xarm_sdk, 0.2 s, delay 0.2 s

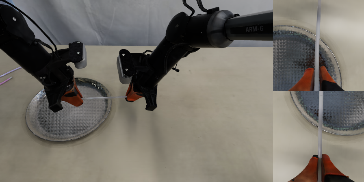R 329 10 98, 2 51 -86, 98 18 12, 4. L 303 144 115, 6 -38 -92, -97 -23 3, 4. Camera -18 -4 470, 71 -1 -71, 0 -100 1
right.set_servo_cartesian([329.2, 10.1, 98.4, 172.0, -29.4, 104.2])
right.set_gripper_position(31)
left.set_servo_cartesian([303.0, 144.5, 114.8, 178.4, -22.8, -76.2])
left.set_gripper_position(33)

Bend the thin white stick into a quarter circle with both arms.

right.set_servo_cartesian([326.1, 10.9, 97.7, 174.3, -36.3, 86.1])
right.set_gripper_position(0)
left.set_servo_cartesian([303.4, 143.4, 115.1, 178.4, -30.2, -59.4])
left.set_gripper_position(0)
